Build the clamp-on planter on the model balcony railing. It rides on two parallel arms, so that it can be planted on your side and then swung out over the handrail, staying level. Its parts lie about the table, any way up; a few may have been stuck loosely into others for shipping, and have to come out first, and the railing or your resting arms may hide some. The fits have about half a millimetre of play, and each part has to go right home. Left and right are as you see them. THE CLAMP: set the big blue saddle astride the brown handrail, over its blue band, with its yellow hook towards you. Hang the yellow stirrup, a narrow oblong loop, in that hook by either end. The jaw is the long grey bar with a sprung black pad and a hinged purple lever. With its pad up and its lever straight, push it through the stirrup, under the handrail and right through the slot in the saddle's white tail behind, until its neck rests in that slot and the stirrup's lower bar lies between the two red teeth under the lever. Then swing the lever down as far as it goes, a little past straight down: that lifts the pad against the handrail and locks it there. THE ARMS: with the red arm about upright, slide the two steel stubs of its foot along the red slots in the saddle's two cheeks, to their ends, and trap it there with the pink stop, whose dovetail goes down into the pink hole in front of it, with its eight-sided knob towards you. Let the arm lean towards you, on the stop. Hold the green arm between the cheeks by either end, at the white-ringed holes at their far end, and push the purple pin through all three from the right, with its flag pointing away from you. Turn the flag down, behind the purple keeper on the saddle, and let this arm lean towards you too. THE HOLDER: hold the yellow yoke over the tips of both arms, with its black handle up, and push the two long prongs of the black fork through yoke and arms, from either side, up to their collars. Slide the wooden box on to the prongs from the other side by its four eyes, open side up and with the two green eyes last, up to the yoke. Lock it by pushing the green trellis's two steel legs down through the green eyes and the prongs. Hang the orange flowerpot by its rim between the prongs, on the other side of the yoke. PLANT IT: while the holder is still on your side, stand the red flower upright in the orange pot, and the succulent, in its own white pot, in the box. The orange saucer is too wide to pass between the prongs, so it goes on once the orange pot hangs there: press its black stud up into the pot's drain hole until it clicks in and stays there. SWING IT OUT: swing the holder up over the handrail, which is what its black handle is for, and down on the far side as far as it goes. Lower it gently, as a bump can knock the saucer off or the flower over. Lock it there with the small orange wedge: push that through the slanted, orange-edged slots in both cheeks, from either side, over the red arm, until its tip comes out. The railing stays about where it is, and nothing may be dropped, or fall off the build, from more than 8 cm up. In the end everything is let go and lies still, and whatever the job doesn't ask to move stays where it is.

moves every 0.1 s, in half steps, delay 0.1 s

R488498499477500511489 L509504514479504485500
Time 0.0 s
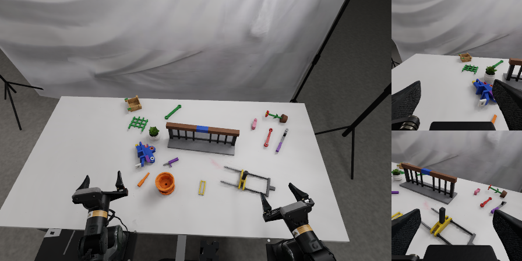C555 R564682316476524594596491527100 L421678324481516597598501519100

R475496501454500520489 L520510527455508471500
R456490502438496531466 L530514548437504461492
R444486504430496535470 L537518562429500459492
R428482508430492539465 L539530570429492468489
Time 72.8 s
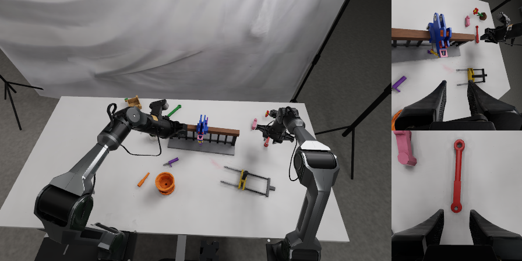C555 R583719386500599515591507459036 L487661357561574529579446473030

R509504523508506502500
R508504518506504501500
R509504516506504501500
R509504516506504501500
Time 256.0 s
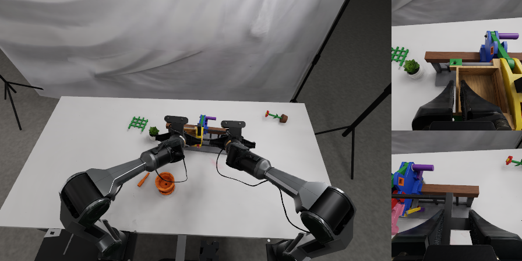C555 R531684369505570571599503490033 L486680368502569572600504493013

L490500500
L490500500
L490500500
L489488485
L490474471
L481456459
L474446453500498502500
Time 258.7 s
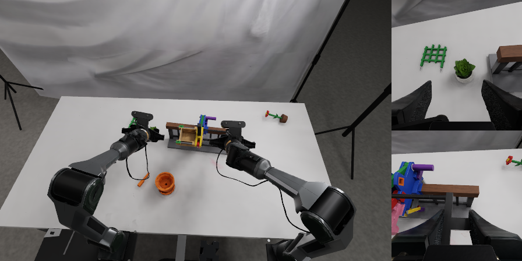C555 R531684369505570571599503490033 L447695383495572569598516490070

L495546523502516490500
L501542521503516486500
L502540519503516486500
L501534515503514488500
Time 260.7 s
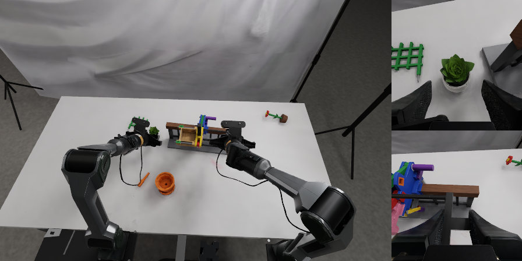C555 R531684369505570571599503490033 L448713389521571568595501470070

L500496500
L500496500
L500496502
L500496502
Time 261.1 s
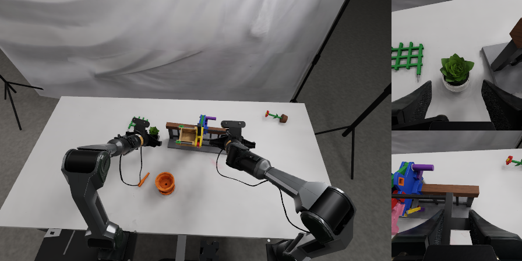C555 R531684369505570571599503490033 L447713389521571568595501469070

L500496502
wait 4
L503510513
L503520523500498500500
L504526530
L502524527
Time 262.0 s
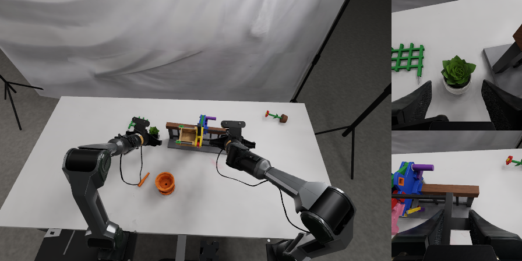C555 R531684369505570571599503490033 L447714391520570568595501470070

L505520522
L508516520
L508516518
L510516519
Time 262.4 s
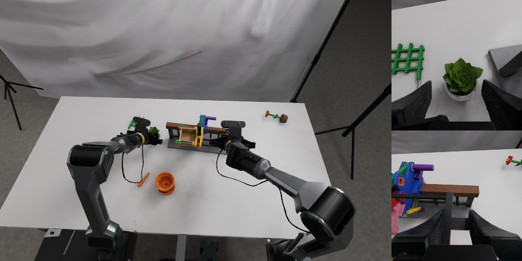C555 R531684369505570571599503490033 L447717394520571568596501471070

L511518517
L513518517
L511512513498500500465
L512508509498500500465
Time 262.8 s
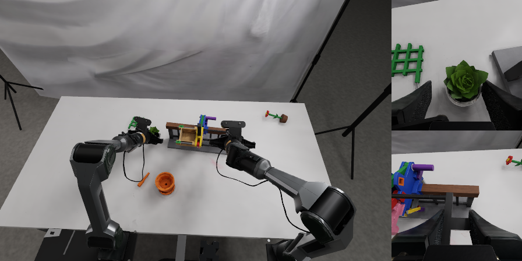C555 R531684369505570571599503490033 L447719396519571568596501471063

L509506504500502500479
L508506502500502502486
L508506502500502502486
L508508502498500500486
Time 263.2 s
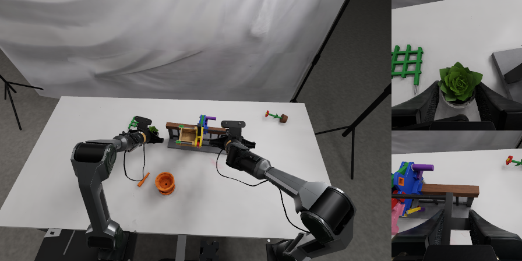C555 R531684369505570571599503490033 L448719396520570568596501471049

L508506502
L504506501
L502506498
L500506498
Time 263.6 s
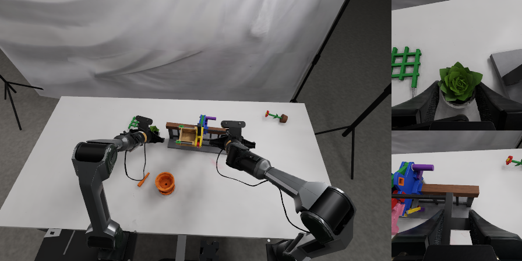C555 R531684369505570571599503490033 L449719397520570568596501471049

L498506498
L499506496
L498506498
L498506498
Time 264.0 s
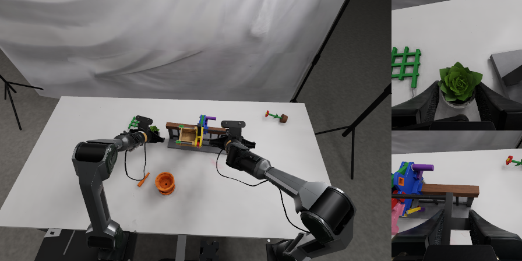C555 R531684369505570571599503490033 L449719397520570568596501471049

L498504498
L498504498
L498504498
L498504498
L498504498
L498504498
L498504498
L498504498
L498504498
L500504498
L498504498
L500504498
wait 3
L498474500499500504490
L496446499501500506490
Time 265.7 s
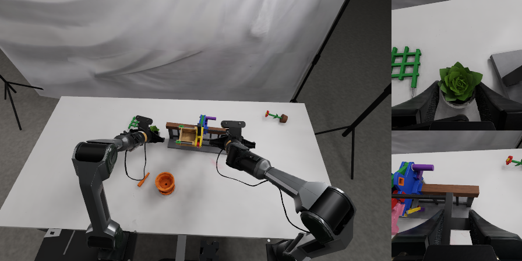C555 R531684369505570571599503490033 L449719397520570568596501471049

L493406505507498524490
L492366517517498541490
L502348525527500535490
L520352519520506519490
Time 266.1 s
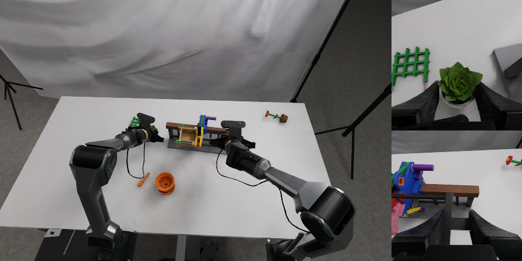C555 R531684369505570571599503490033 L447712395507574567594517471049

L537342508516508510490
L561330493513514499490
L584314480513520489490
L599318469514524476490
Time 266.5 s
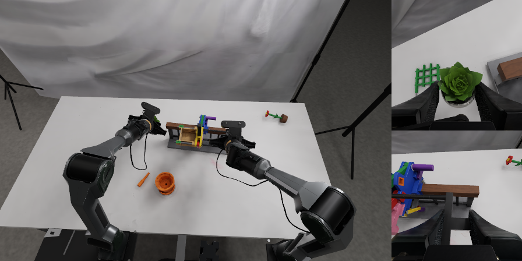C555 R531684369505570571599503490033 L453694395504573569591526468049

L606328458512526472490
L613346444507532469490
L618360432506538466490
L619384418503548470490
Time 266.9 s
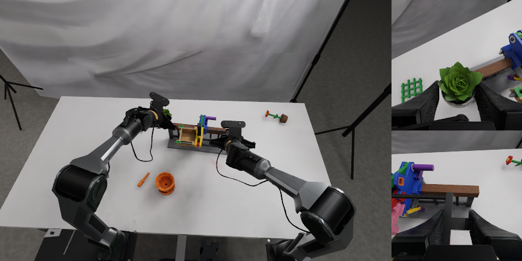C555 R531684369505570571599503490033 L469675386523573564587513453049

L618402406499554475490
L600430410502554484490
L587454413500552490490
L550478450506532493490
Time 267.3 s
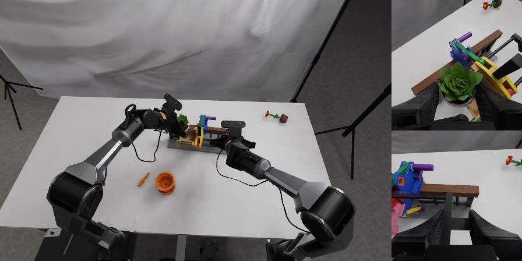C555 R531684369505570571599503490033 L487669372547574548571501429049

L523496481510514494490
L506490501512502492490
L500476510514498491490
L500470508512498492490
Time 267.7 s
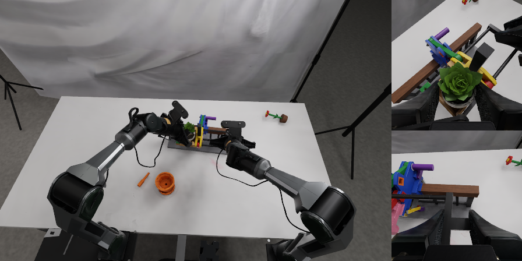C555 R531684369505570571599503490033 L492672366553574541562500421049

L498468508510496494490
L498468508510496494490
L498468508510496494490
L498470508510496494490
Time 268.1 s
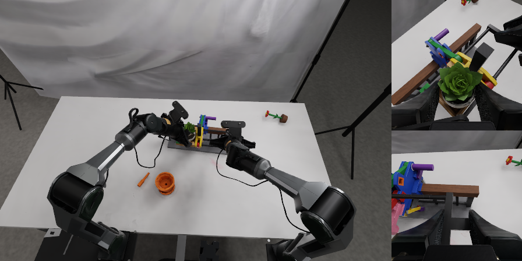C555 R531684369505570571599503490033 L492672367553574541561500421049

L498474508507496495490
L499482506505496497490
L499490504
L499494504
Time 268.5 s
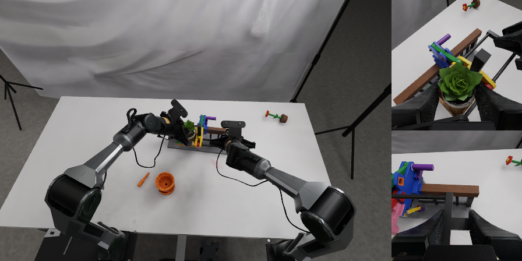C555 R531684369505570571599503490033 L492669367554572544562501422049

L499496504
L500496502
L500496502
L500496502
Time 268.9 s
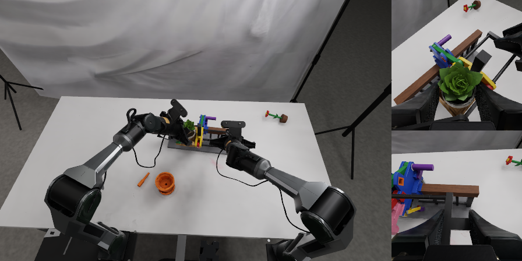C555 R531684369505570571599503490033 L492669367554571545563501422049

hold
hold
hold
hold
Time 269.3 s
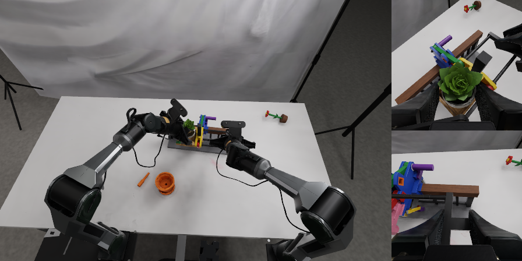C555 R531684369505570571599503490033 L492669368554571545563502422049

hold
L498506500
L498512498502500498490
L498514498
L498520498
L498524498
L498526498
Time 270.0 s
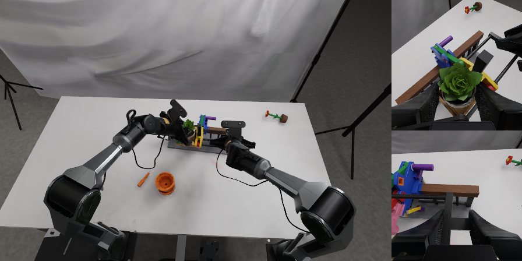C555 R531684369505570571599503490033 L492669368554570547563502423049

L498528498
L498524498
L498526498
L498528498
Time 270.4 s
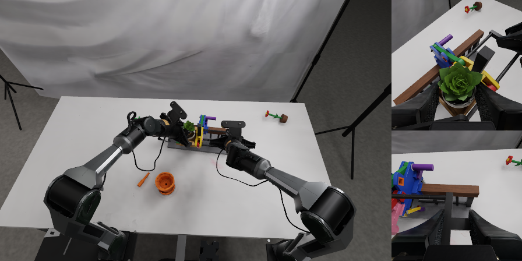C555 R531684369505570571599503490033 L492671368555569547563503422049

L498532498
L498536498
L498532500
L498532500
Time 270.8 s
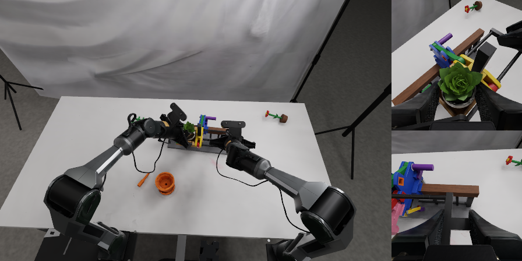C555 R531684369505570571599503490033 L492673367555569547563503422049

L498536498
L498534498
L500500500500500500490
hold
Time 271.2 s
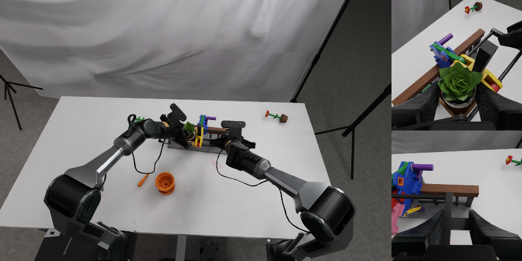C555 R531684369505570571599503490033 L492673368555568548563503422049

hold
L500504500
L500508498497500503490
L499510496495500505490
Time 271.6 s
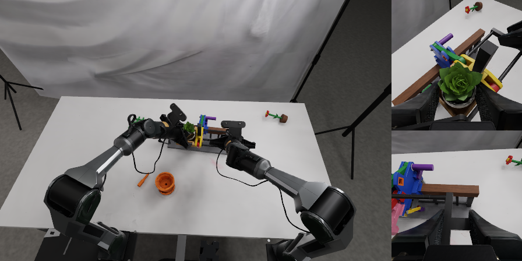C555 R531684369505570571599503490033 L491673368555568548563504423049

L499516496495500505490
L501520496
L503522497
L503526497
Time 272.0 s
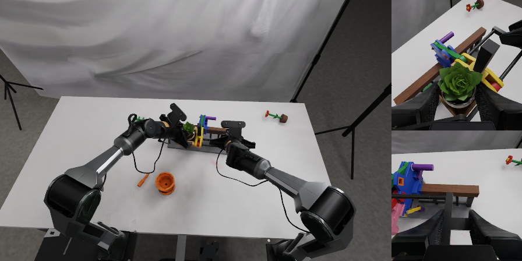C555 R531684369505570571599503490033 L491673368554569548564504423049

L503530497
L503536497
L503534497
L503526497
L503520497
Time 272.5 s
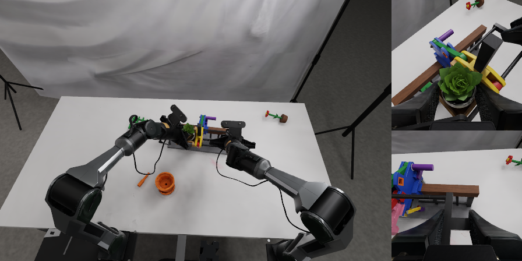C555 R531684369505570571599503490033 L491675368554570548563504423049

L503518497
L503518497
L503518497
L501516496
L501510496
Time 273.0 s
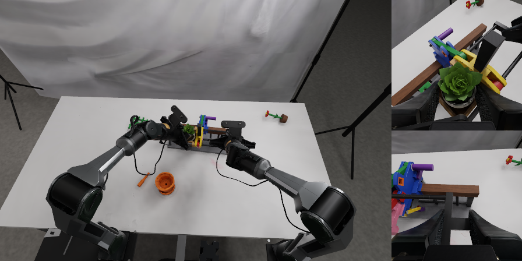C555 R531684369505570571599503490033 L491677368554570547563504423049

L501504496
hold
hold
hold
L500500500500500500514
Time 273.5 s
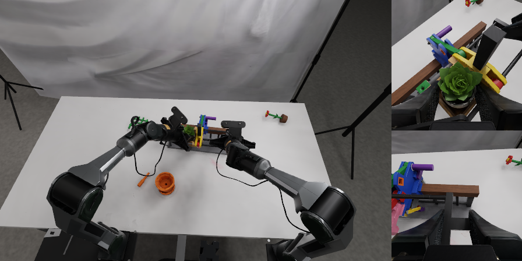C555 R531684369505570571599503490033 L491678367554570547563503423049

L500500500500500500505
hold
hold
hold
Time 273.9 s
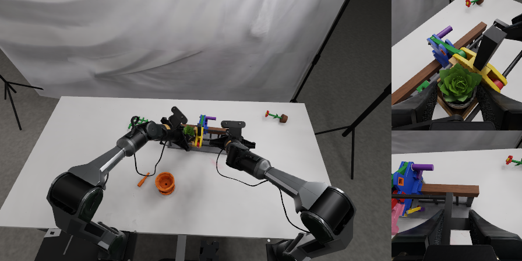C555 R531684369505570571599503490033 L491678367554570547563503423054

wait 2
L488486489
L476470480
L451456481500496502500
L431448486499488504500
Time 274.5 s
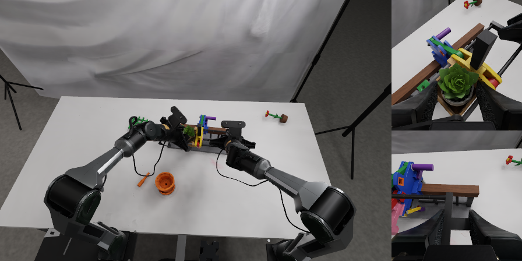C555 R531684369505570571599503490033 L490675366554570547563504422054

L401466523502470511500
L377482556503456515500
L363508580505450522490
L359522587507450524490
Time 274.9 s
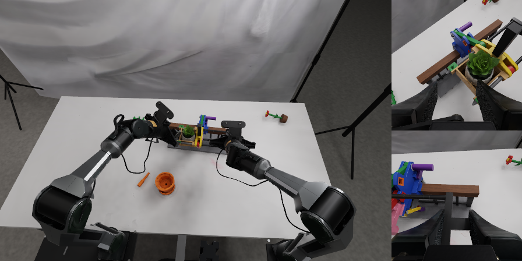C555 R531684369505570571599503490033 L475670369542572555573508433052

R496500499 L365544590507452524488
R492500500 L371560590505456524492
R494500501500500500514 L378576585503460521488
R494500501500498500514 L383586580504462519491
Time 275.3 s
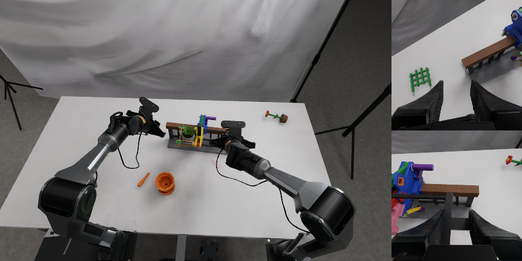C555 R531684369506570571599503490035 L455678382517575564586521453036

R493488484500498500510 L392598576506466512491
R503478468 L400608570505466505495
R494464456498504510500 L412618564508468494500
R484456451496504520500 L423622560510470482500
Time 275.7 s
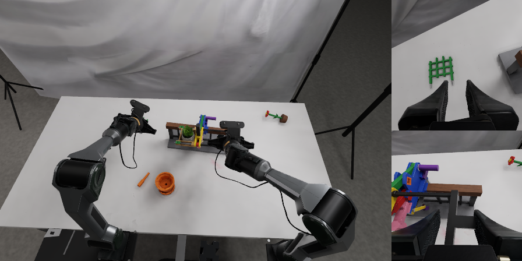C555 R529681366504569572599505490046 L439695394499575566592527471025

R457454464492506545500 L448606550511480468500
R431452478491506568500 L464578539514486466500
R439462490496504554500 L484550523509494469500
R439454498496506561495 L499540506500508471500
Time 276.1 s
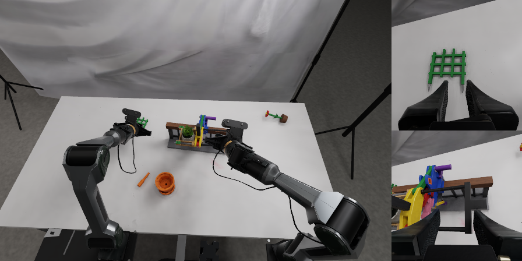C555 R521674361488571570595528487047 L430713401501571571598515484025

R444444504495510569495 L505540489496518472500
R441420507494512581500 L505530487494514480500
R444402512495514587500 L498518489496508489500
R456392515497514585500 L495510493
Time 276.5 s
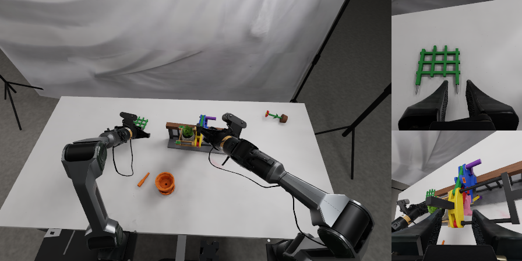C555 R509662361464563569576563483042 L431718401515570570597502478025

R465388517498516582500 L497506495
R482404516497514567500 L493508494
R493422515498512553500 L493508496
R504456511499508531500 L495506497
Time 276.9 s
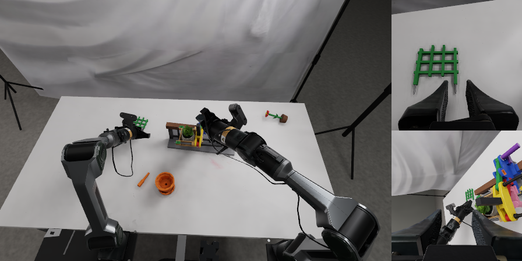C555 R502644363446543572541588478042 L432718401517570570597500477025

R508480510499506514500 L497504497
R512494509
R513498507
R513500507
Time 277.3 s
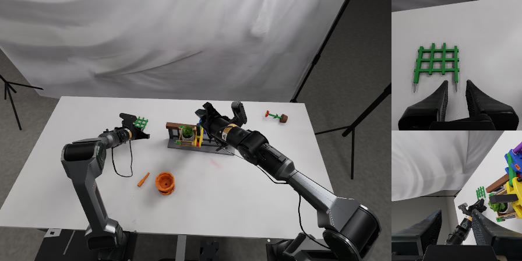C555 R501640364443538573532592477042 L431718401516570569597500477025

R513500507
R511500505
R508502502
R504502501
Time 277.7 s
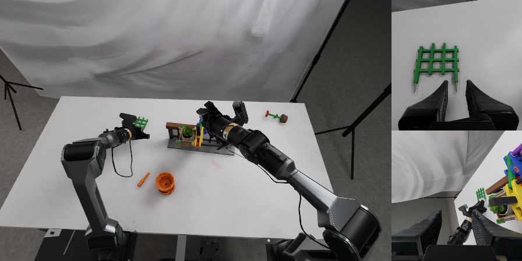C555 R502640365444538573531592476042 L431718401517570569597500476025

hold
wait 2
L500514510
L502526519
L502530527500498502500
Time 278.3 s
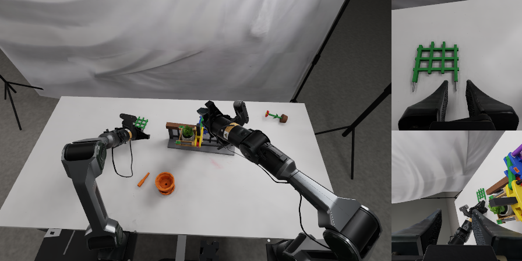C555 R503640365444538574531592476042 L431720401517571569597500477025

L499520531
L502510529
L504506526
L507504524
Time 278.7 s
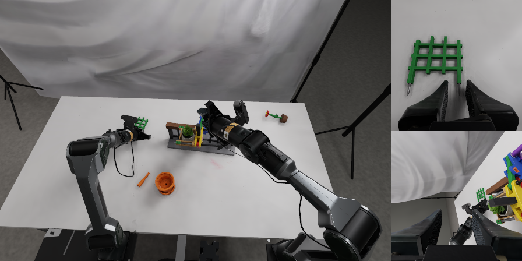C555 R503640365444538574531592476042 L431725403516571568598499478025

L507504524
L507504524
L505504522
L505504515503500505475
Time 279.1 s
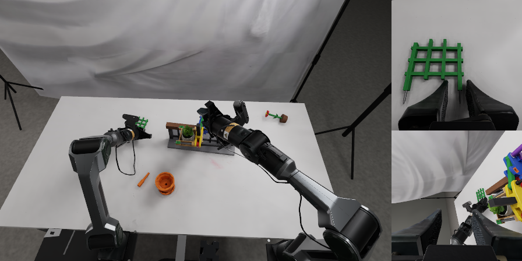C555 R503640365444538574532592476042 L431727406516571569598499478025

L504502509501500504475
L503502505501502504489
L503504505
L503504505
